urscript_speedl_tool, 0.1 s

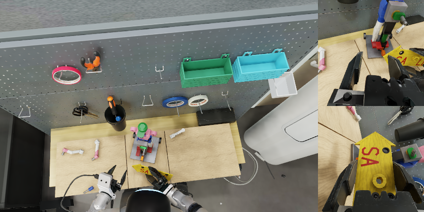R -38 1131 118, -73 7 68, 23 -91 34, 60. L -156 1064 120, 35 42 84, 92 2 -39, 46. Camera 1257, 1 93 36, 100 -1 0

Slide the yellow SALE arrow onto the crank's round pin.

speedl(in_tool([-0.003, 0.056, 0.086, 0.29, -0.04, -0.94]), a=5) # right
rq_move(198) # right
speedl(in_tool([0.000, 0.000, 0.000, 0.00, 0.00, 0.00]), a=5) # left
rq_move(112) # left
